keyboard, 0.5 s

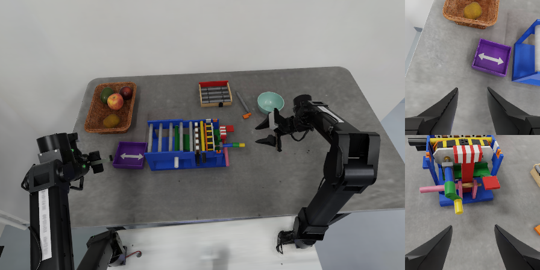R 203 737 505, -74 66 13, 12 -7 99, 55. L -355 639 338, -12 81 57, 97 -2 24, 35. Camera 865, -1 82 57, 100 1 0

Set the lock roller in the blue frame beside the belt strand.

R> a8 f12 w33 k12 e13 l8 L> x1
